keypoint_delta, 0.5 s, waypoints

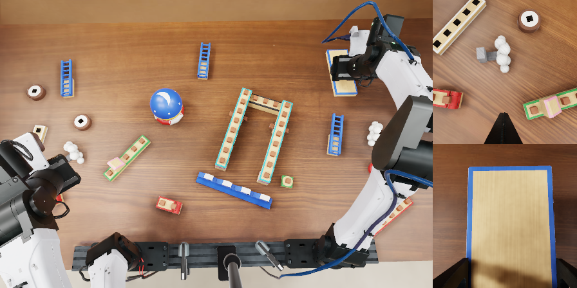R 382 705 458, 1 89 45, 100 -2 2, 63. L -350 590 128, -30 82 48, 84 0 54, 0. Camera 780, 0 95 30, 100 0 0

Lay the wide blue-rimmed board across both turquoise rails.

R364467426481499454381502502 L500500500500500500500499500
